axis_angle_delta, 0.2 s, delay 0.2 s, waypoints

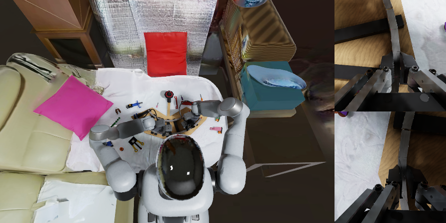R 458 -132 59, -17 19 -97, 91 42 -7, 12. L 427 -3 58, 1 -57 -82, -100 -3 1, 13. Camera -80 34 1396, 47 -1 -88, -2 -100 -1

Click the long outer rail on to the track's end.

right position: -0.1 0.4 0.0; rotation: 0.97 0.21 -0.13 0.7; gripper: 2.5
left position: 0.0 0.0 0.0; rotation: 0.25 -0.73 0.63 0.1; gripper: 0.0
